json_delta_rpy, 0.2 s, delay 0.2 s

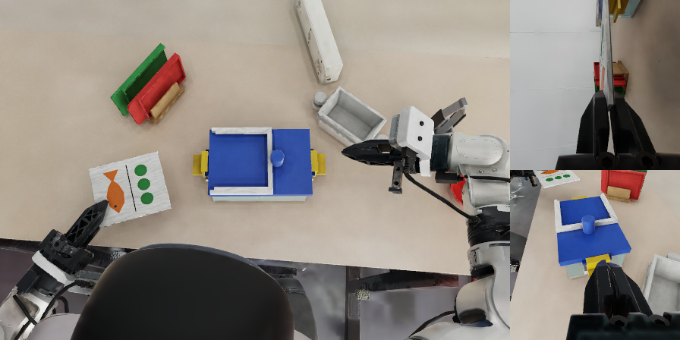R 303 -129 111, 3 89 -45, 100 -4 0, 0. L 169 217 77, 91 -40 -4, -3 3 -100, 4. Camera 76 -27 682, 30 5 -95, 17 -99 0

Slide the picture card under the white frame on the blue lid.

{"right": {"position": {"x": -0.7, "y": -0.1, "z": -0.4}}, "left": {"position": {"x": 13.0, "y": -7.8, "z": 1.5}, "rotation": {"roll": 0.2, "pitch": 0.4, "yaw": -2.2}, "grip": 0.00}}
